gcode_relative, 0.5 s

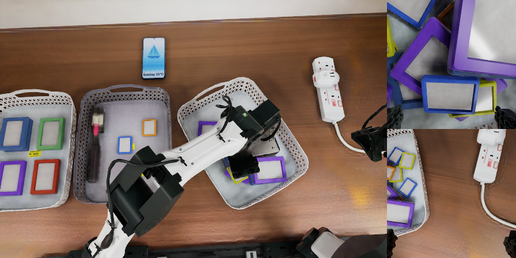R 241 -373 262, 53 23 -82, 25 -96 -11, 88. L 244 -101 68, -3 -13 -99, -98 -21 6, 74. Camera 16 28 905, 36 -1 -93, -4 -100 -1

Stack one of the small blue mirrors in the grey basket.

T2 G91 G1 X-0.9 Y-0.1 Z-11.2 A0.9 B0.5 C-0.1 S73.3
